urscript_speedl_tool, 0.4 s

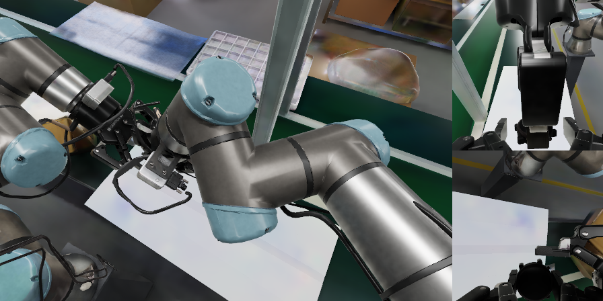R -142 458 247, -46 86 21, -78 -50 37, 44. L -146 456 250, 67 67 -32, -43 0 -90, 72. Camera 759, 1 87 50, 100 -1 0

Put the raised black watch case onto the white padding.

speedl(in_tool([0.000, 0.000, 0.000, 0.00, 0.00, 0.00]), a=5) # right
rq_move(241) # right
speedl(in_tool([0.001, 0.000, -0.001, 0.00, 0.00, 0.00]), a=5) # left
rq_move(45) # left
